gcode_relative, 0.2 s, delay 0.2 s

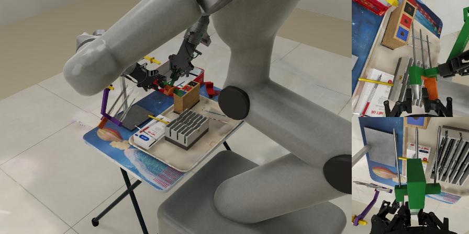R 280 7 221, 22 36 -91, -94 -18 -30, 10. L 307 64 198, -27 -64 -72, -72 -36 59, 17. Camera -432 811 860, 53 -60 -61, -75 -66 0

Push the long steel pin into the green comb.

T1 G91 G1 X-0.2 Y0.3 Z0.1 A0.0 B0.0 C0.0 S0.0
T2 G91 G1 X1.0 Y4.1 Z4.4 A0.0 B0.0 C0.0 S18.0
